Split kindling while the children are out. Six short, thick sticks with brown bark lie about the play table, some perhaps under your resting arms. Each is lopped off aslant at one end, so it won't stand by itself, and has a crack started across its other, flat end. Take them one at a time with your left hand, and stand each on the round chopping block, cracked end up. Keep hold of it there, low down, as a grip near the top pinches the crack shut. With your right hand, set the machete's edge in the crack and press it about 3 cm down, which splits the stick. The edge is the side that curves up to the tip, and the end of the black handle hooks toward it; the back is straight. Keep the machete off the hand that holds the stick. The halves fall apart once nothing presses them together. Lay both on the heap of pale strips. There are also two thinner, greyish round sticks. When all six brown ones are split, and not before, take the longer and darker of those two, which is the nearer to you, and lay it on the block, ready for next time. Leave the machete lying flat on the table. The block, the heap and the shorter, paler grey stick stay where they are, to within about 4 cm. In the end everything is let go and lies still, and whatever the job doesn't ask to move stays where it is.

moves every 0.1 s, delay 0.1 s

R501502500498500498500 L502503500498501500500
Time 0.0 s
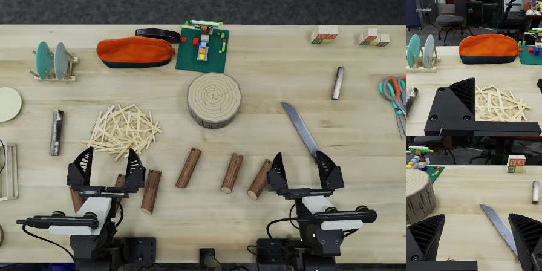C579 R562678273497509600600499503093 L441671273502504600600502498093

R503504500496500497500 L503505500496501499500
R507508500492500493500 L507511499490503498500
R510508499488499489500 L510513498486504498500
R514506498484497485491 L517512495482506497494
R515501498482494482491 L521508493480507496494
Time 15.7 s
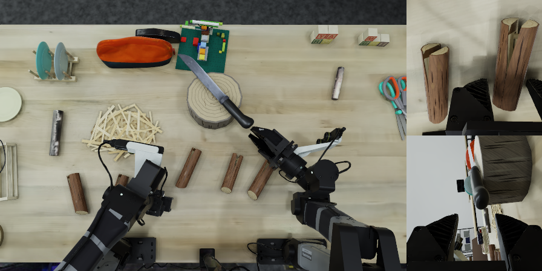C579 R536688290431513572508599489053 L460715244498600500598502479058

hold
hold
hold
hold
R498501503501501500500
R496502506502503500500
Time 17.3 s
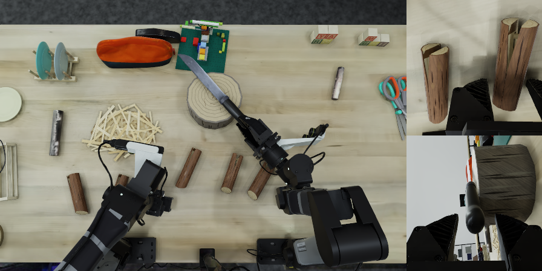C579 R528692299439511579506599491053 L460715244498600500598502479058

R498493509502502501460
R498493509502502501460
R497493509502502501468
R499500505500502500476
R500500504500502500476
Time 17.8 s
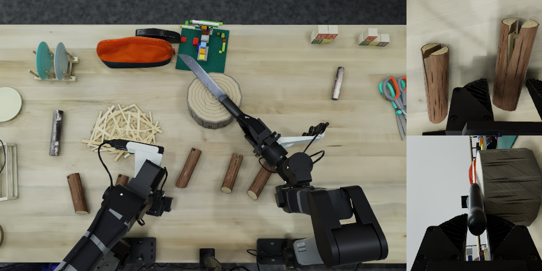C579 R528691301440509580505600492024 L460715244498600500598502479058

R500500503500501500476
R500500503
hold
hold
hold
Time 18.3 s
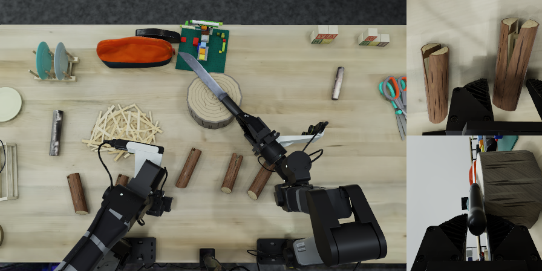C579 R528691302441509580505600492024 L460715244498600500598502479058

hold
R501497500501500499490
R501495500502500497490
R500489500506500493490
R501483499510499489490
R500481498518499481490
R500478498525498474490
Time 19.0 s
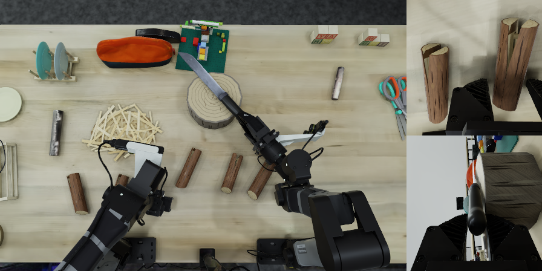C579 R527690302441512580512599494024 L460715244498600500598502479058

R499478497533497466490
R498477496538495459490
R497478495541494455490
R496478494543494453490
R495479494543494452490
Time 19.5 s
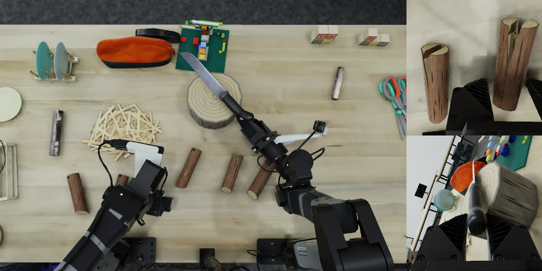C579 R528687302442510581547586522024 L460715244498600500598502479058

R495480494543494451490
R495481494543494451490
R496482494543494451490
R496484494543494451490
R496486493543493451490
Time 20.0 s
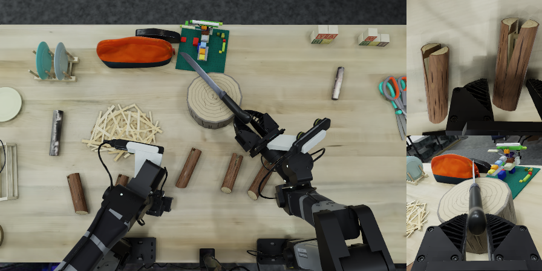C579 R525684301441506580579521557024 L460715244498600500598502479058

R496488493543493451490
R495489493543493451490
R495491492542493451490
R495491492542493451490
R494492491542493451490
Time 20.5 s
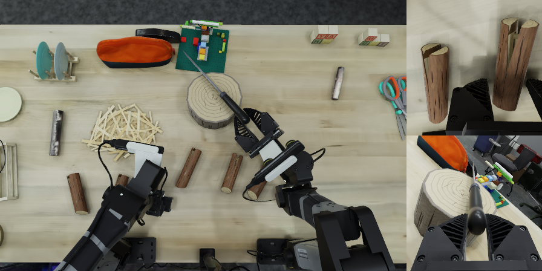C579 R524685300439505579565448555024 L460715244498600500598502479058

R494492491542493452490
R494494490539493455490
R495497491535493458490
R496502491529494465490
R496506491523494472490
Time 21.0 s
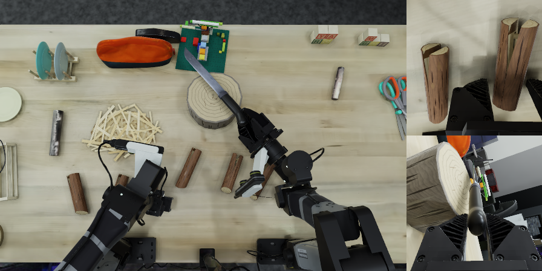C579 R523686299437506577519405524024 L460715244498600500598502479058

R496508491516495480490
R496508490511495486490
R496502491508496492490
R496500491505496495490
R496498491503497498490
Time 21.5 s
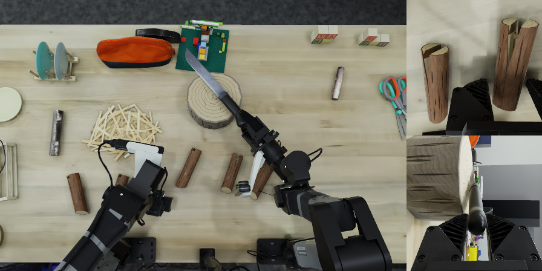C579 R523689299436508577497400508024 L460715244498600500598502479058

R496498491502497499490
R496498491502497500490
R497498491502497500490
R497498493501497500490
R497499495
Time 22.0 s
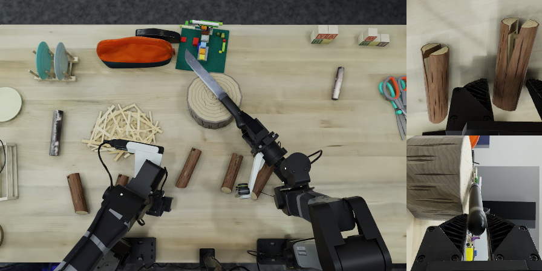C579 R523689298436507577496400506024 L460715244498600500598502479058

R497497496
R497497497
R498497497
R498497498
R499497498
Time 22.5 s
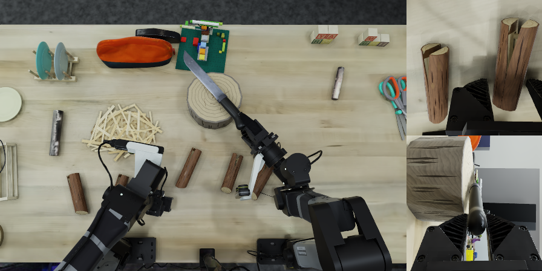C579 R523689297435507575495400506024 L460715244498600500598502479058

R500497500
R501498501
R501498502
R501499502
R501499502
R501499502
R501499502
R501499502
R501499502
R501499502
R501499501
hold
R500500501
R500502501
R500504501
